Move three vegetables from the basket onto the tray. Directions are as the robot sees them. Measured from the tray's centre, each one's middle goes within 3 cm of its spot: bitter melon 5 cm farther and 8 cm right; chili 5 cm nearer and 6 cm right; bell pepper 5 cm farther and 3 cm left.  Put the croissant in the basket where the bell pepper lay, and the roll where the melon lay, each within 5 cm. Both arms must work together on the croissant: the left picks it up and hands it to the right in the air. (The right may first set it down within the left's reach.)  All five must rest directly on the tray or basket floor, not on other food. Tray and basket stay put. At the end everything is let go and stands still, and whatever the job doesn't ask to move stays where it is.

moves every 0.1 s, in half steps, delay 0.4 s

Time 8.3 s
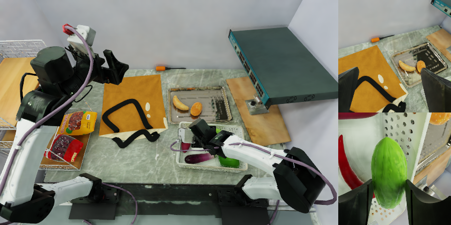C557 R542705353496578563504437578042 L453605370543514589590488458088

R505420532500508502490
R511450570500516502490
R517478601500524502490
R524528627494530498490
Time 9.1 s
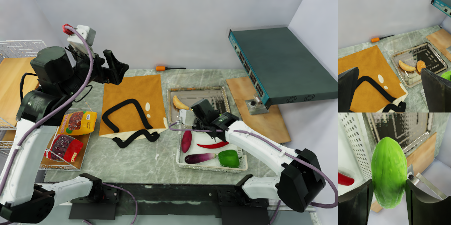C557 R544686364502576565514436575042 L453605370543514589590488458088

R525556655498540502490
R526562641498536502490
R528570625494532500490
R528574593494524500490
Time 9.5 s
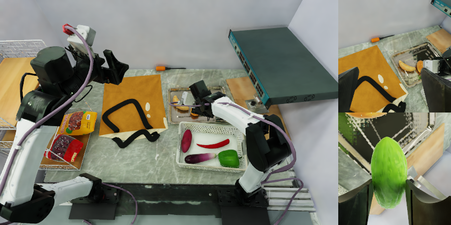C557 R548695384515580558525440576042 L453605370543514589590488458088

R525572575494518500490
R522568541494510498490
R517560523494504498490
R514550505494502498490
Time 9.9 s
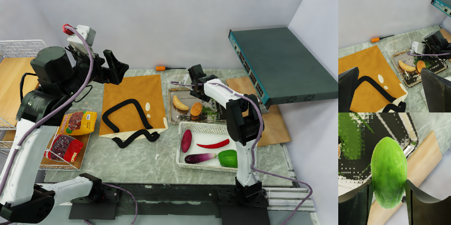C557 R551702412525579556542439567042 L453605370543514589590488458088

R512542501
R510534504
R510532504
R510534502
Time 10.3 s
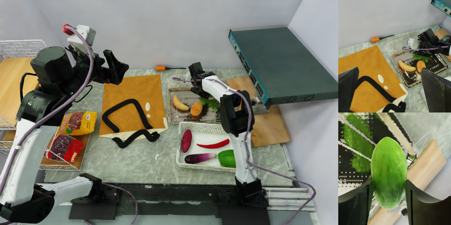C557 R553710419528580554546440566042 L453605370543514589590488458088

R510534500
R510534500
R508532498
R506528496494500498490
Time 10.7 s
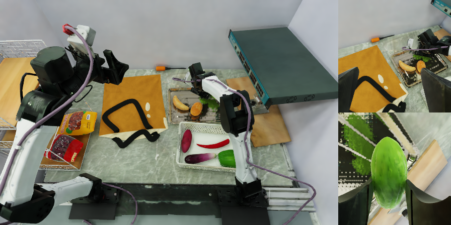C557 R553710420528580554546440565042 L453605370543514589590488458088

R504520494
R500508496
hold
R498494500
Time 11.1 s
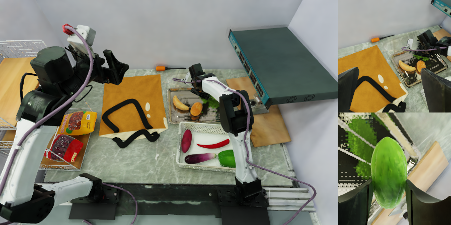C557 R554713420528580554546440565042 L453605370543514589590488458088

R498494500
R498494500
R498494500
R498494500
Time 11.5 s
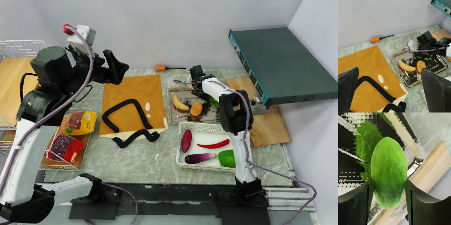C557 R555715420529580552546441566042 L453605370543514589590488458088

R498494500
R498494500
R498494500
R498494500500500500532
R498494500500498500532
R498494500500500500527
R498494500
R498496500
R498496500
R498494500
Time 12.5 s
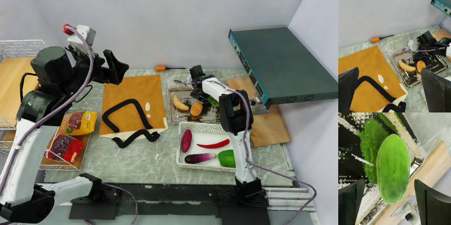C557 R555715420529580552546441566072 L453605370543514589590488458088

R498492496
R496490494
R491480486498500500500
R487472479
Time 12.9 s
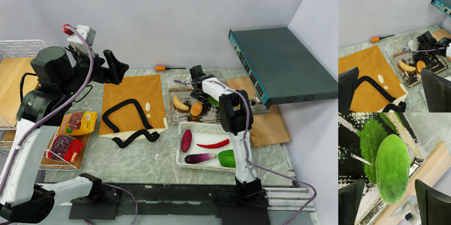C557 R555715419529581552546441566072 L453605370543514589590488458088

R478458459492492502500
R471442443488486505500
R470432411476474509496
R471436383464462512500
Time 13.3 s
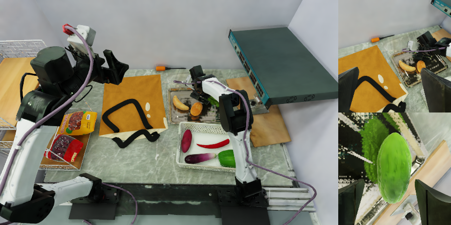C557 R555715419529581551546441567072 L453605370543514589590488458088

R477448347451448516490
R480458323441438521492
R481462305439432525488
R481460301439430531492
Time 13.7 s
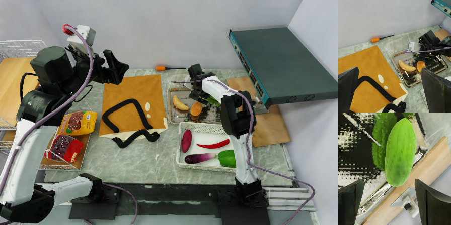C557 R552709413526584548543445572072 L453605370543514589590488458088

R483460301444432537488
R485458302446436541493
R486466314454440542489
R488472324460446544493
